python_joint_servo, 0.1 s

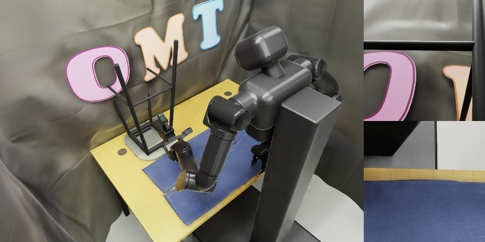R joints 14 -46 75 -133 20 58 19, 27 -47 39, 0 41 -91, 100 -1 0, 42. L joints 8 32 -28 -93 -57 25 65, 447 273 336, 71 0 71, 71 0 -71, 70. Camera -491 762 1208, 62 -42 -66, -61 -79 -7
right.servo_j([0.244, -0.809, 1.314, -2.320, 0.357, 1.018, 0.337])
right.gripper.move(0.042)
left.servo_j([0.141, 0.558, -0.481, -1.624, -0.987, 0.438, 1.136])
left.gripper.move(0.070)

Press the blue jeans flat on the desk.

right.servo_j([0.243, -0.798, 1.309, -2.293, 0.351, 1.001, 0.334])
right.gripper.move(0.043)
